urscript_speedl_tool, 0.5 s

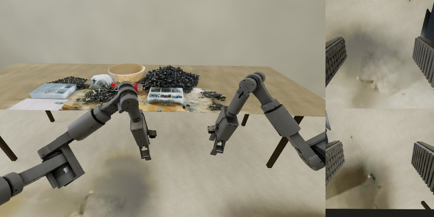R 224 522 483, -12 98 15, 16 -13 98, 68. L -63 524 458, 14 98 13, 13 12 -99, 68. Base. Camera 574, 0 55 83, 100 0 0

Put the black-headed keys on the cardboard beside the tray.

speedl(in_tool([0.093, -0.023, -0.079, 0.27, -0.24, -0.64]), a=5) # right
rq_move(59) # right
speedl(in_tool([0.147, 0.043, -0.075, -0.29, -0.24, 0.66]), a=5) # left
rq_move(59) # left
set_base([0.000, 0.000, 0.000])
